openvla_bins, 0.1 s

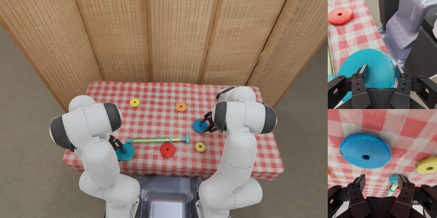R 268 115 1296, -69 47 56, 14 84 -53, 59. L -262 286 1181, 64 60 48, -38 79 -49, 50. Camera 1198, 1 -57 -82

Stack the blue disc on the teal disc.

128 133 135 128 128 128 177 140 116 133 128 128 128 107
